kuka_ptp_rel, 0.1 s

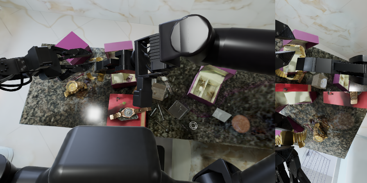R joints 40 -146 -50 -121 -1 -18 10, 346 95 215, 9 74 -66, -24 66 71, 34. L joints -67 98 -50 -149 68 33 -19, 378 144 219, 50 -64 -59, -87 -33 -37, 25. Camera 113 -52 761, 29 4 -96, 9 -100 -1

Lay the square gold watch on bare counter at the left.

R: GRIP(27.7)
L: PTP_REL {A1 0.05, A2 -0.25, A3 -0.01, A4 0.08, A5 -0.07, A6 0.12, A7 0.11}
L: GRIP(26.0)
